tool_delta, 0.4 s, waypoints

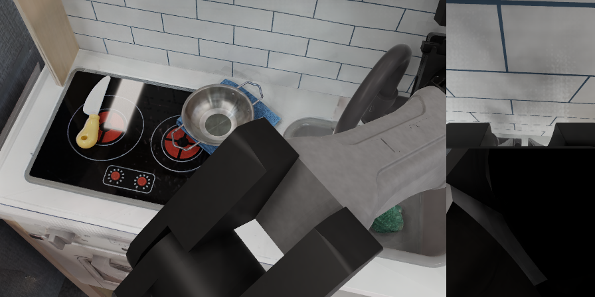R 259 518 361, 14 52 84, 99 0 -17, 20. Camera 597, 0 88 48, 100 0 0

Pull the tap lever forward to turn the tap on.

R498499500500499501496
